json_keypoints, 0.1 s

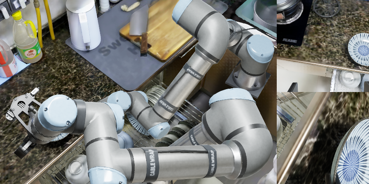R 493 257 54, 62 31 -72, 65 32 69, 7. L 375 483 420, 49 1 -87, 1 -100 -1, 88. Camera -149 730 1337, 32 -49 -81, -83 -55 0
{"right": {"points": [419.1, 219.9, 140.7, 484.7, 252.6, 44.7, 502.1, 261.1, 63.2]}, "left": {"points": [315.5, 481.3, 524.2, 375.5, 429.2, 419.5, 374.3, 536.7, 420.5]}}

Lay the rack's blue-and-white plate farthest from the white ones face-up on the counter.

{"right": {"points": [418.9, 219.8, 124.5, 486.9, 253.7, 31.0, 499.9, 260.0, 44.9]}}
